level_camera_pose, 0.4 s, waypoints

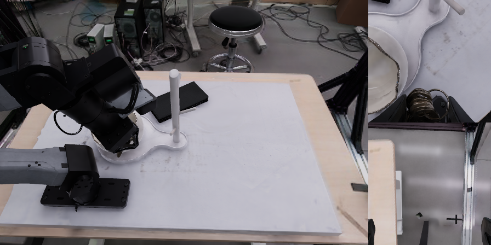R 624 245 479, 2 88 47, 100 1 -5, 98. L -119 421 301, 26 93 24, 67 0 -74, 38. Camera 563, 1 77 63, 100 -1 0
R656561370502588547600501495098 L470605325526593524567500426038

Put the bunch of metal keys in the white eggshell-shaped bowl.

L457607344524590536580503441035
